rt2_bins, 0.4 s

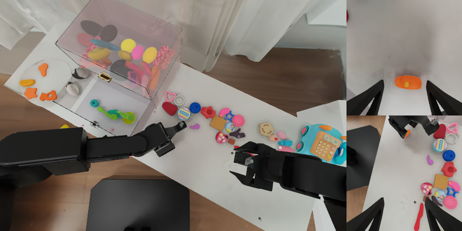R 327 -373 205, 12 48 -87, 97 -25 0, 60. L 399 -147 29, 4 -5 -100, -86 -51 -1, 63. Camera 339 -188 686, 24 0 -97, 2 -100 1

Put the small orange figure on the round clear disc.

0 128 128 128 128 128 128 99 128 128 121 128 128 128 90
